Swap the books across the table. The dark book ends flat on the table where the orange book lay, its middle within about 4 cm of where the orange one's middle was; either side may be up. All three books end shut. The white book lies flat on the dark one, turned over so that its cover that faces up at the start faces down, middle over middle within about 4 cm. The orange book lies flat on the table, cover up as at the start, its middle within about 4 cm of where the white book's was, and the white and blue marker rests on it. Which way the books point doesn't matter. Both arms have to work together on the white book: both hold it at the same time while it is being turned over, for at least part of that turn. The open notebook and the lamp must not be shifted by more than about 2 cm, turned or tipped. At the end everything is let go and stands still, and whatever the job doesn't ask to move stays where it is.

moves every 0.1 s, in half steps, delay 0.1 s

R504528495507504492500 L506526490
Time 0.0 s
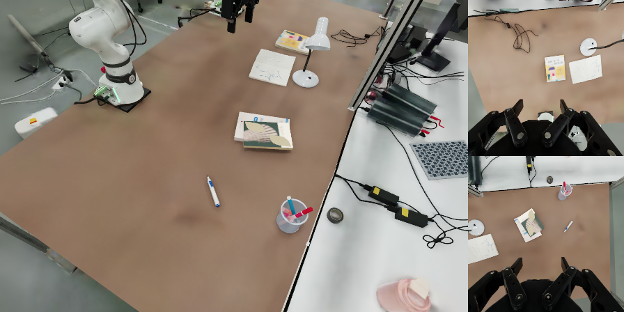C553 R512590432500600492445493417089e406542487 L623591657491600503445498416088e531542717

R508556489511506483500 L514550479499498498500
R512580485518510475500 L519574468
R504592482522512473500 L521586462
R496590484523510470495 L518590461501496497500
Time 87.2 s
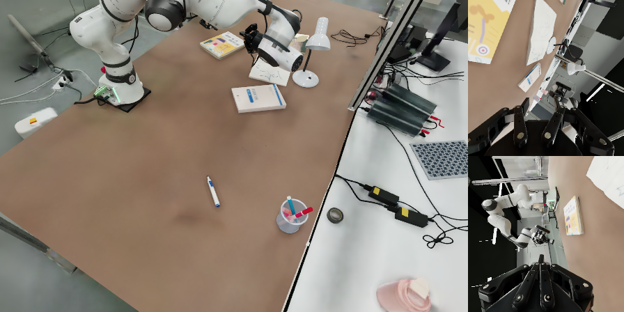C553 R521647540444513582501599486000e457584469 L496658578565525428550415515064e496549692

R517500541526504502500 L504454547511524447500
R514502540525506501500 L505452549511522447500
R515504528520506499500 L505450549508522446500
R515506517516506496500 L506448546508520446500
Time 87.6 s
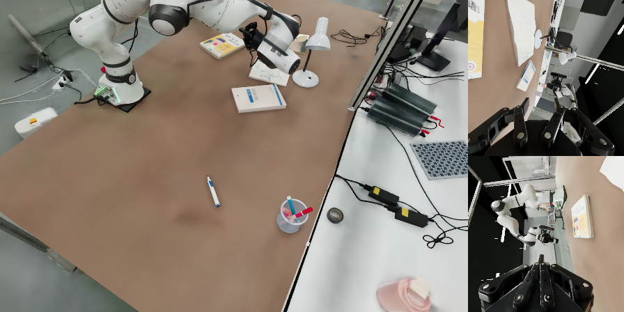C553 R520645546444503583498600494000e458587470 L494654583561514422530405506064e496548695

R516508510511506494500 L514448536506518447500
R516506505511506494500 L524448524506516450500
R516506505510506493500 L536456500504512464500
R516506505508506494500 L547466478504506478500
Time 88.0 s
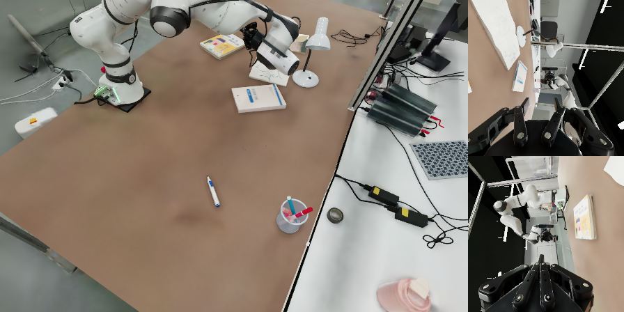C553 R520645547444501583497600497000e459588470 L493650585555503417507400501064e496547697

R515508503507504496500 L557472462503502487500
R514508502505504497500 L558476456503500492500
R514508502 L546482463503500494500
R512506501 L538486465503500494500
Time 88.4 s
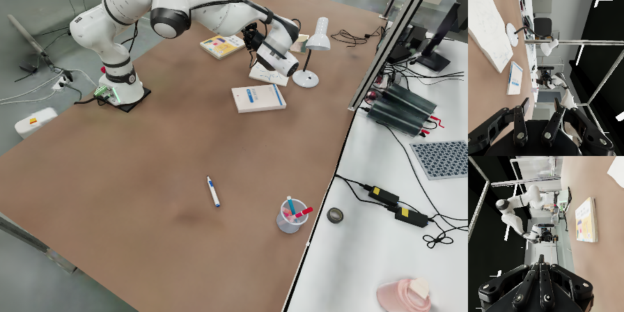C553 R521646547445499583499600500000e459589469 L499648580554500416502400501064e497547696

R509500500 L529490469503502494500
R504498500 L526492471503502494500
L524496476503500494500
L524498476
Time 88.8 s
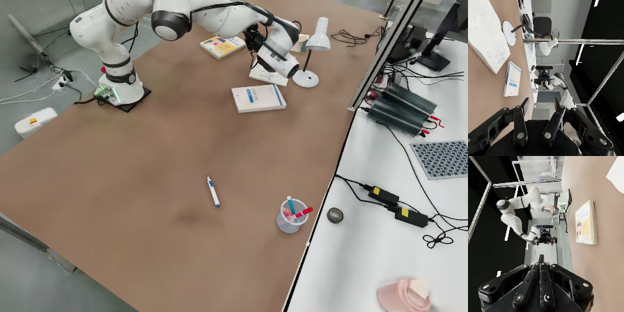C553 R522646548446499584500600501000e460590469 L502646576554500416502400501064e499547695

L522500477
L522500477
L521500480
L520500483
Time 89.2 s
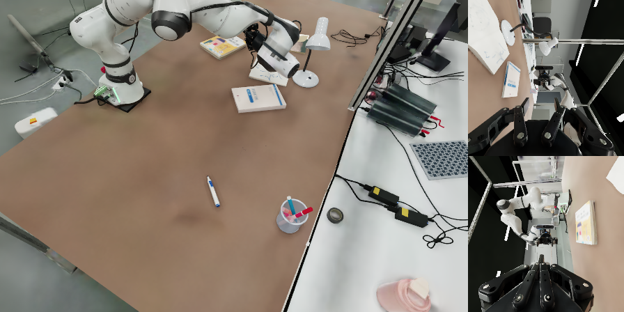C553 R523646548446499584500600501000e460590469 L504646574554500416501400501064e499548694

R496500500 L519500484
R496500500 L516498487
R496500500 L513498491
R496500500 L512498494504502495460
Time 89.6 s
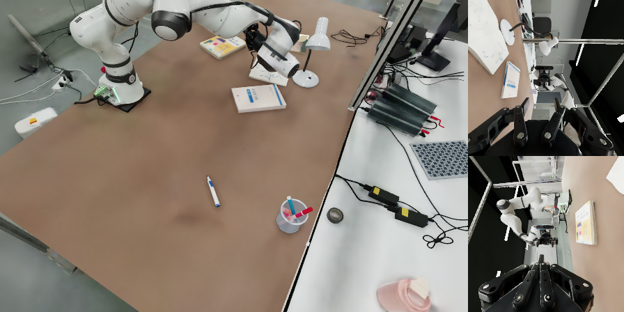C553 R523646547446499584500600501000e460590469 L505646572554500416501400501064e499548693

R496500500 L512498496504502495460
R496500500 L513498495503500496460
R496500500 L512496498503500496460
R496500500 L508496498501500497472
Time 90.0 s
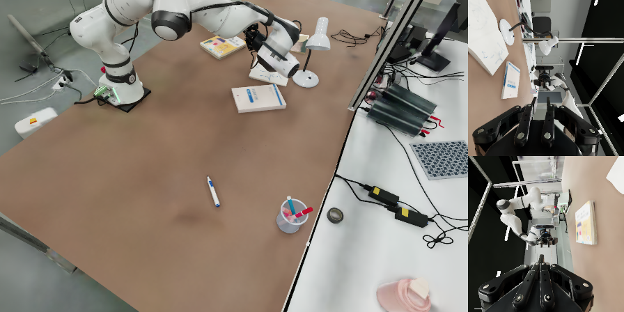C553 R523646547446499584500600501000e460590469 L506647572554500416500400500024e499548692

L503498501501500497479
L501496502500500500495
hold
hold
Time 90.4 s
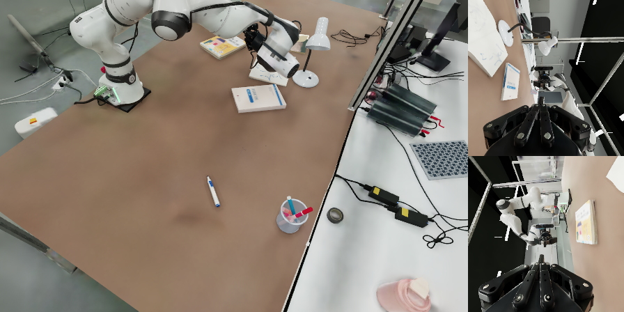C553 R522646548446499584499600501000e460590469 L506646571554500416499400500000e500548692

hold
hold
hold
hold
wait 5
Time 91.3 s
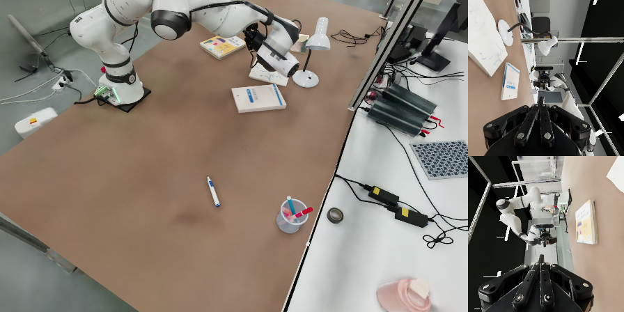C553 R522646548446499584500600501000e459590469 L506646571554500416500400500000e500548693

hold
L499502503
L499502503
L499502503
hold
hold
L499502503
L499502503
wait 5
R507510483495502498500 L506504495498498514500
R514518466492504497500 L510510488498496530500
R520522451488506495500 L513514482498492544500
R524524442488506495500 L518512475499490550500
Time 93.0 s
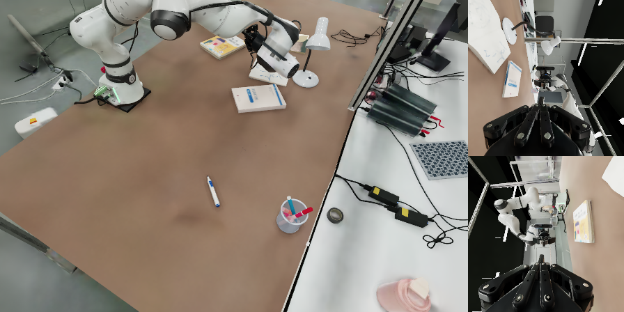C553 R522648545446502584500600498000e459590468 L506648571553503415507400500000e500548693

R528524441487506493500 L518508470497486551500
R529524442487506493500 L517510468497486551500
R529524447487506493500 L516512469495484552500
R527526448487506493500 L514516470495482552500
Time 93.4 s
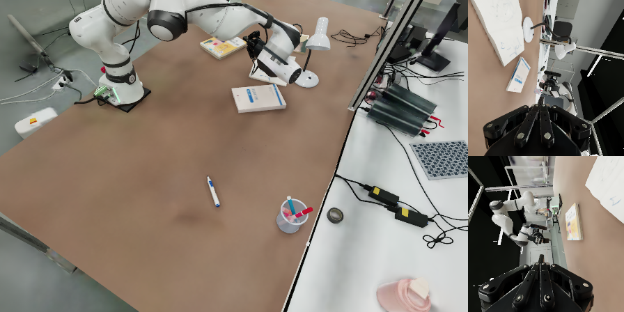C553 R525652537450508586502600492000e458590466 L508649568555516418531405502000e503547694

R527526448487506493500 L514518470495480552500
R527526448487506493500 L514518470495480552500
R528526445487504493500 L515516468494478550514
R528526445486504491500 L515518468494476550500
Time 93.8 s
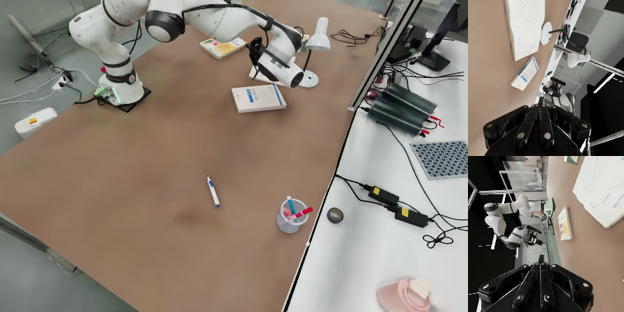C553 R528656529453515587504599485000e458590464 L510652566556529422554416508000e505547694

R529528447487504493500 L515518468493474548506
R529528447487506493500 L514522466493474548493
R529530447487506493500 L514524466493474547500
R529532447487506493500 L515528463494472546500
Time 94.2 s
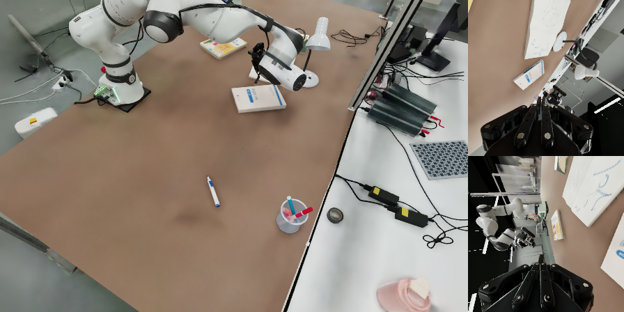C553 R532659520457523587506597477000e457590463 L512653563556540428571432517007e507547693

R529532447489504492500 L514532461494470546507
R529532447489504492500 L513534460493470544507
R530532449489504492500 L512536458492468545511
R530536449490504494500 L512538458491468543500
